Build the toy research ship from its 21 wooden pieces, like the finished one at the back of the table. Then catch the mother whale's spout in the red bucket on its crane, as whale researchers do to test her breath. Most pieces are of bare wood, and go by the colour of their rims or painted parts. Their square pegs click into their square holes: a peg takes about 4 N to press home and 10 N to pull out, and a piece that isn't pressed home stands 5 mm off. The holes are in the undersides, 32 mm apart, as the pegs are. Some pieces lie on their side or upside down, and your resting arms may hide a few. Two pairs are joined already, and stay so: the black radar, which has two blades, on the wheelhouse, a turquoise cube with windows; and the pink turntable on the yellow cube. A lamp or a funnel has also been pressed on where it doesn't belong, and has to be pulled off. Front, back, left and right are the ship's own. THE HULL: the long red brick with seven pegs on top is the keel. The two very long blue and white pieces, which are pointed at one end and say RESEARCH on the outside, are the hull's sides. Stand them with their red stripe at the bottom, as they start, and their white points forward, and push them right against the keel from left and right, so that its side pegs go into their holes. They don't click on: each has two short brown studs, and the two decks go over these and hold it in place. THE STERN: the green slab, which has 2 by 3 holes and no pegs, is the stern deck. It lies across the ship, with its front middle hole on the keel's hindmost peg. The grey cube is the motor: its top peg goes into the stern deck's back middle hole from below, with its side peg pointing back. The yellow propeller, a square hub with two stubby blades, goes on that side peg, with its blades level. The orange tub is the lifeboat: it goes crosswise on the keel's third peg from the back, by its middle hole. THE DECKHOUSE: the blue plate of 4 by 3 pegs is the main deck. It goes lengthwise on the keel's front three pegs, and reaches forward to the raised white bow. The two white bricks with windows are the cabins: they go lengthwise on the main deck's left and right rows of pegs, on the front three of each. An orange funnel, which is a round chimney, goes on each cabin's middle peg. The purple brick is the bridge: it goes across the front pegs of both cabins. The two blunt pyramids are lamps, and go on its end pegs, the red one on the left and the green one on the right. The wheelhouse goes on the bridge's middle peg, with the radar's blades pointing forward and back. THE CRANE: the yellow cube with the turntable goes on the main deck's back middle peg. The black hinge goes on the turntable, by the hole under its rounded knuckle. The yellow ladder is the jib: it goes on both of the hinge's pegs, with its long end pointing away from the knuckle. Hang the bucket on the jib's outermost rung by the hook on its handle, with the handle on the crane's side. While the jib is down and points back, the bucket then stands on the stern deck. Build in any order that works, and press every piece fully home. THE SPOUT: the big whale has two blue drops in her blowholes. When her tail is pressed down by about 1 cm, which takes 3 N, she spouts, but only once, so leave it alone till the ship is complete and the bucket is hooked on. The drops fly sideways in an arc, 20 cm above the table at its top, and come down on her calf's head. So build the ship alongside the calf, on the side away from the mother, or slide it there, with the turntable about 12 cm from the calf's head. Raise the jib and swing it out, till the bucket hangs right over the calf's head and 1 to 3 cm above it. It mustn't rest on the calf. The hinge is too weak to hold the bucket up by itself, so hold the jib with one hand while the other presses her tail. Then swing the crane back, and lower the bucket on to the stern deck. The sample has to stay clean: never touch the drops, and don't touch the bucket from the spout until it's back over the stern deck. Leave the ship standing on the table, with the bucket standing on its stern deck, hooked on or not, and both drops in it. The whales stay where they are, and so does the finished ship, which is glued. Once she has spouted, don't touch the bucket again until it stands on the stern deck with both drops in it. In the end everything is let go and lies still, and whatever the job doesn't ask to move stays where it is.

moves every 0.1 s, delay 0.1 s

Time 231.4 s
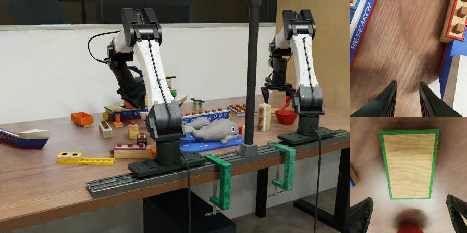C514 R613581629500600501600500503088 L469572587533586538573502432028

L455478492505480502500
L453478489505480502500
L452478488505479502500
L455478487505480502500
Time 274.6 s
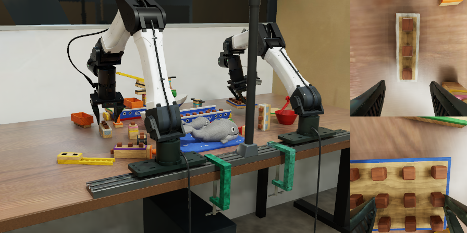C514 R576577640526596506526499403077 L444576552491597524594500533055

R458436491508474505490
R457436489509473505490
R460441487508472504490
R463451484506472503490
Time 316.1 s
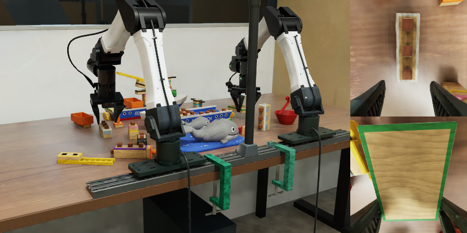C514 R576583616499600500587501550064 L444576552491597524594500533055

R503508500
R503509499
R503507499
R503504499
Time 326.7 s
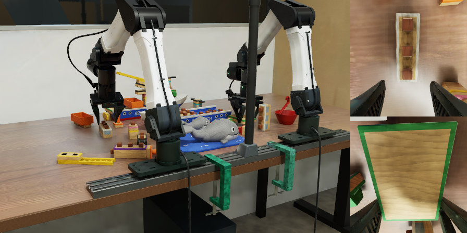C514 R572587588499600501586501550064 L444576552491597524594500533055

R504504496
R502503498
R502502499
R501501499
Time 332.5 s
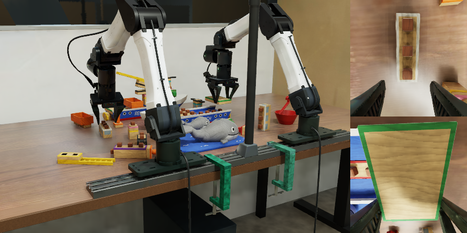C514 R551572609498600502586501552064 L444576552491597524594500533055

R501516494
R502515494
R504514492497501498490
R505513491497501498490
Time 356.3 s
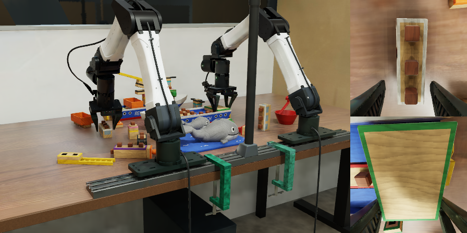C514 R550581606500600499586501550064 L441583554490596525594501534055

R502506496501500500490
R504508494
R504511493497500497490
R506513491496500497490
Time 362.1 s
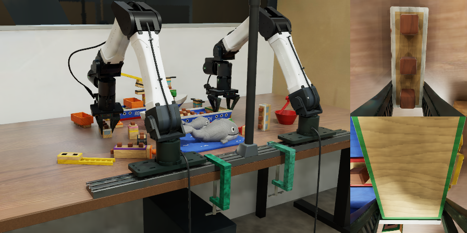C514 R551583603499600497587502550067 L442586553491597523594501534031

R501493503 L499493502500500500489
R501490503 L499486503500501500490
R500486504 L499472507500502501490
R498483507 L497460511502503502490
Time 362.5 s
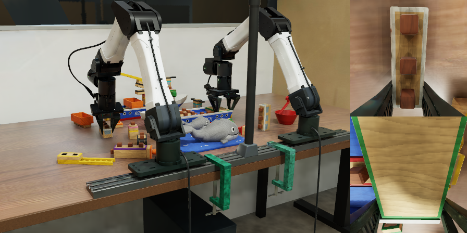C514 R552583602500600495587502549067 L444585552493598519594500534031

R496479510504500501500 L497449518504505503490
R494477513505500502500 L497441522506507504490
R493476514506500503500 L498437522508508505490
R492470514506500503500 L505439528508515505490
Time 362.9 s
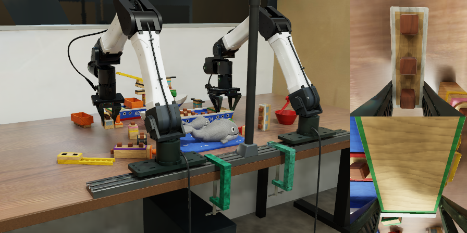C514 R553581601502600493587502549067 L445575554496599515595499530031

R492463514507499503500 L513440533508520504490
R496453512508499504500 L519449538508525504490
R500446510509499505500 L522462538507527503490
R508443505510498506500 L522478532505525501490
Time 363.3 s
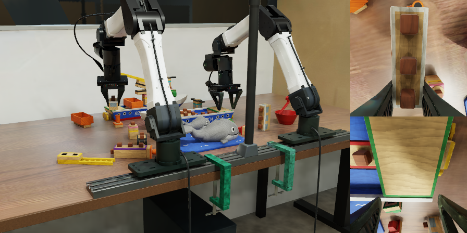C514 R555576599505599489587501549067 L449562562496598519599501513031

R513445502511497507500 L521489528503523500490
R520452498510497506500 L519493524503521499490
R527465489508497504500 L519491525504520499490
R529474484506497503500 L520490524504520499490
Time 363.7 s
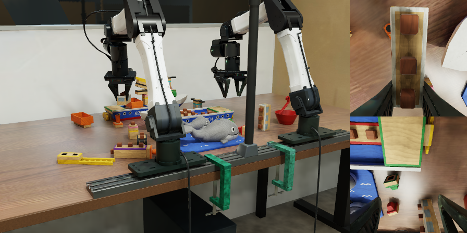C514 R560563595501600494586502551067 L456560569500598518600501491031

R529477483506497502500 L520490524505519499490
R529480482507496503500 L522491523505520499490
R529483480507496503500 L522491522504520499490
R529485479507496503500 L523491522504519499490
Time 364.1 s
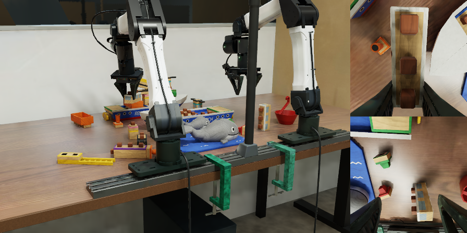C514 R572559584501600494585502553067 L463560575505598518595501470031

R527490479507496502500 L525492523504520498490
R526495479506496502500 L527493522504521498490
R522497483506496502500 L524493520505519498490
R515506492507497502500 L528494519505521498490
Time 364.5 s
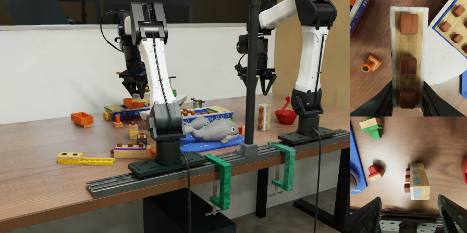C514 R582560573501600493584503555067 L470561580508598516588500453031

R510515498508497503500 L533494519505524497490
R506511502506498502500 L538495520505527497490
R503501505505499501500 L541497519505528497490
R498492511507499502500 L541498517505528497490
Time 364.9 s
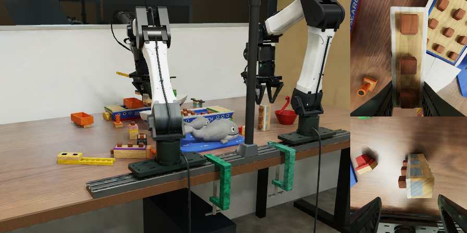C514 R585565570501600493583503556067 L479561584512598514577500436031

R497491512507499502500 L537498514505525496490
R497491512507499502500 L528497511505520496490
R497491512507499502500 L521500509505516496490
R498492510506500502500 L516502508504513497490
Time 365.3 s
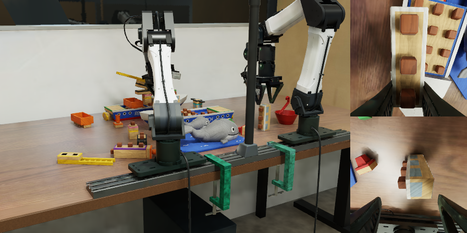C514 R585565571500600496582502557067 L490564587517598511558499419031

R498493508505500502500 L514503508504511497490
R499495507503500501500 L510505507504508497490
R499496505 L506504506504506497490
R498497504 L504506502502504496490
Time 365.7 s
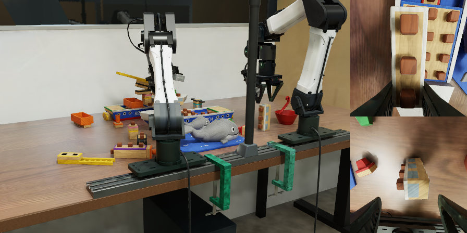C514 R585564572499600499582501557067 L492566589518598512552501415031

R498498503 L503507500501503496490
L502507500501502496490
L500508500501501497490
L500505500501501497490
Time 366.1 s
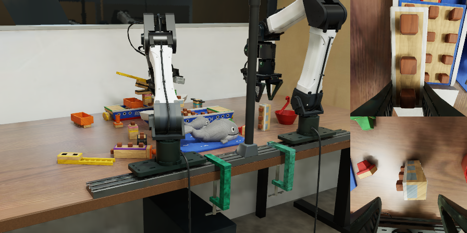C514 R584563573499600500582501557067 L492569589518598512551501414031

L501501500501501497490
L501499501502501497490
L501499501502501497490
L501498501501501497490
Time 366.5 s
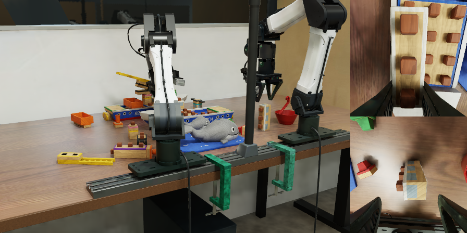C514 R584563573499600500582501557067 L492570588518598511550501414031

L501496501502501497490
L502496502502501497490
L501497501
L500497500
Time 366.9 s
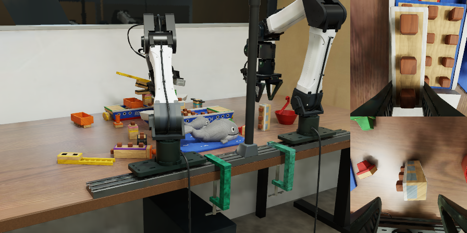C514 R584564573499600500582501557067 L493570589521597512549500413031

L498497500
L498497500
L497497500
L498497500
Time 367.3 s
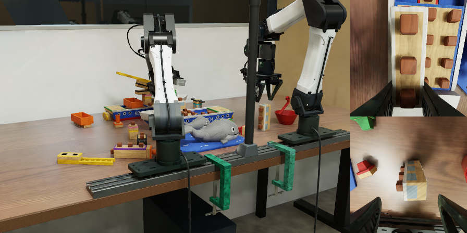C514 R584564573499600500582501557067 L493570589522597512549500413031

L499497500
L500496501
L500496501
L500496501
L500496501
L500496501
L499497501
L500497501
L500497501
L500497501
L500497501
L500497501
L500497501
L498497501
L496498502501502500490
L495499502
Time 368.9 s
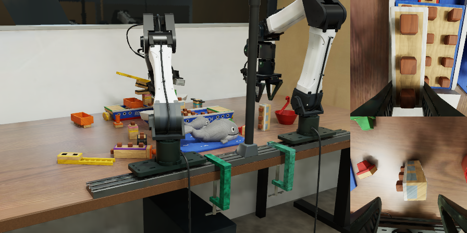C514 R584564573499600500582501557067 L493570589522597512549500413031

L493499503501503500490
L494501503501503500490
L496502503501504500490
L498505502
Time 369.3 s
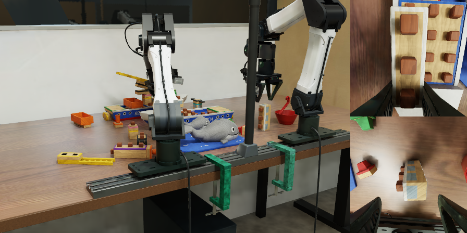C514 R584564573499600500582501557067 L491569589521597513548502412031

L499505502
L499505501
L499506501
L499506501
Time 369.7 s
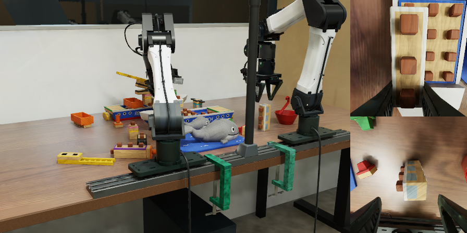C514 R584564573499600500582501557067 L491568589521597514546503411031

L500506500
L500508500
L501508499
L501508499
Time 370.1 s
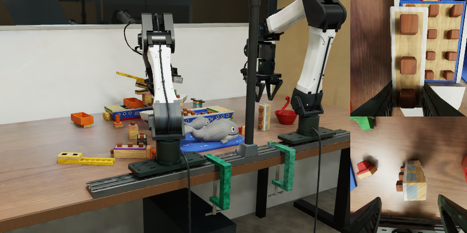C514 R584564573499600500582501557067 L491568590521597515545504411031

L500509499
L500507499
L500504499
hold
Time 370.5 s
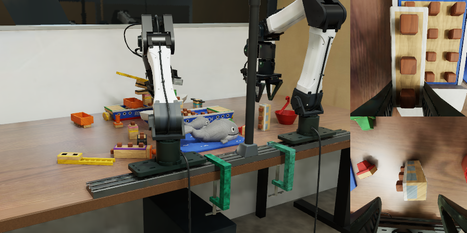C514 R584564573499600500582501557067 L491570590522597513545502411031

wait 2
L500501499
L500502499
L500503498500499500490
L500504498
L500504497
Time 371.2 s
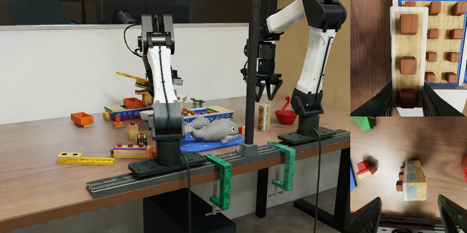C514 R584564573499600500582501557067 L491570590522597513545502411031

L501503496
L500502497
L500502497
L500499498
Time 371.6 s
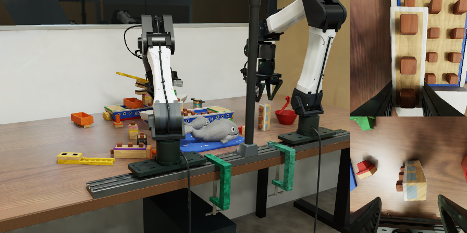C514 R584564573499600500582501557067 L491571589522597513545501411031

L500498499
L500496499
L500496499
L500496499
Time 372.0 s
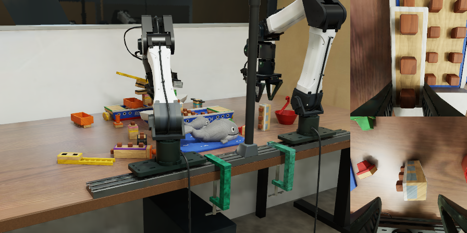C514 R584564573499600500582501557067 L491572589522597512546501411031

L500495500
L500495500
L500494500
L500495500
L500496500
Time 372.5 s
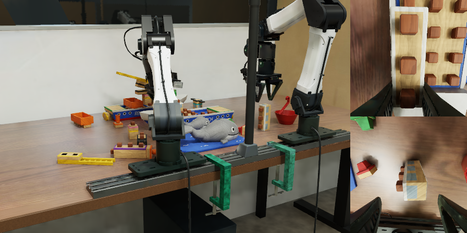C514 R584564573499600500582501557067 L491572589522597513546501411031

L500498500
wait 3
R501503500
R501506500 L500502500
R501506500 L500502500
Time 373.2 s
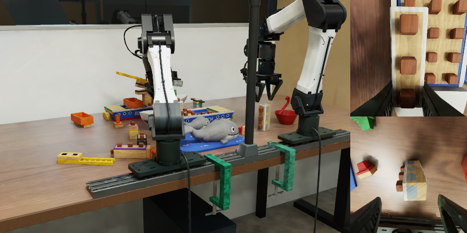C514 R584564573499600500582501557067 L491571589522597513546502411031

R502509498 L500503499
R503512497499499499500 L500504499
R503511495 L500503500
R505513494 L500503500
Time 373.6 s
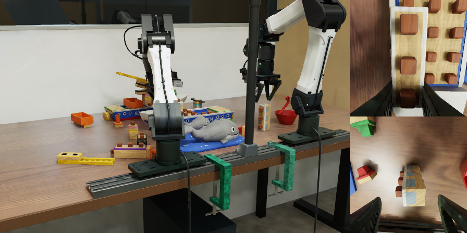C514 R584565574498600502582501557067 L491571589522597513546501411031

R505514495 L500503500
R505513494 L500503500
R505513493 L500504500
R505514494 L500505500499500500490
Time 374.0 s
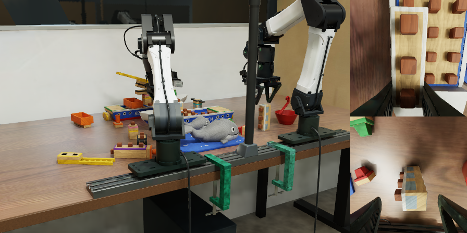C514 R584566575498600502582501557067 L491571589522597513546502411031

R505514494 L500505500
R505514493 L500505500498500500490
R505515494 L500506500497500500490
R505514494 L500506502
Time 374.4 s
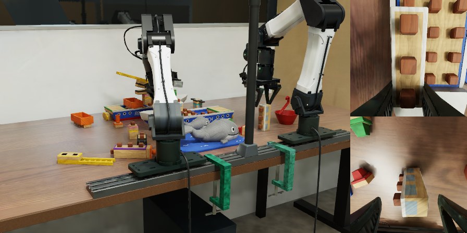C514 R584569575498600502582501557067 L491572589522597513546502411031

R505514493 L499506503
R505515493 L499508505
R505514493 L499509505
R505511493 L499509505
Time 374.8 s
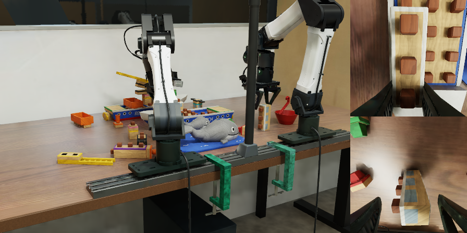C514 R583571575498600502582501557067 L491571588522597512546501411031

R505508493 L499511504
R505507494 L499510504
R505507494 L499511503
R505508493 L500511503
R504506495 L500510503
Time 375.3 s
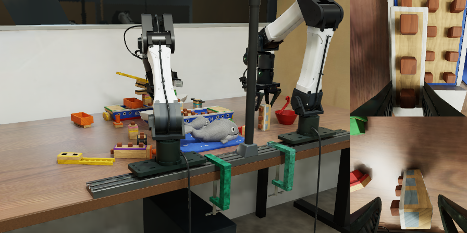C514 R584573574499600501582501557067 L491571588522597512546501411031

R503503498 L499511503
L500510503
L500510503
L500510502
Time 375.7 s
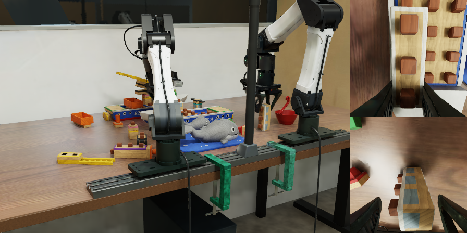C514 R585573573499600500582501558067 L491571589522597512546501411031

R500500500 L500500500500500500490
L500500500
L500498500
L500498499
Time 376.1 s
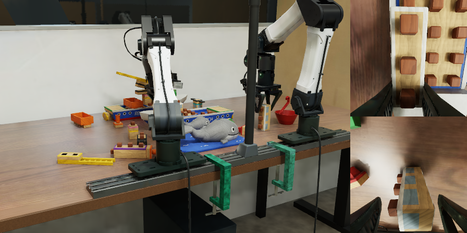C514 R585573573499600500582501558067 L491573589522597512546500411031

L500498499500500500490
L500497499499500499490
L500499500
L500500501499500499490
L500504499498500499490
L500507497497500500490
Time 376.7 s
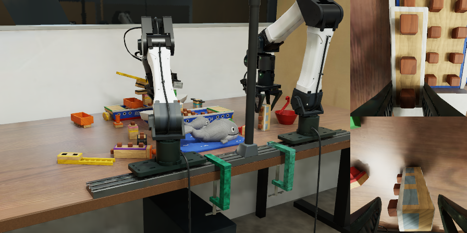C514 R585573573499600500582501558067 L491573589522597511546499411031

L499511495496500500490
L499514493495500500490
L499517492494500500490
L499520490493500500490
L498523489492500500490
L498526488491500501490
L498530486490500501490
L498533485489500501490
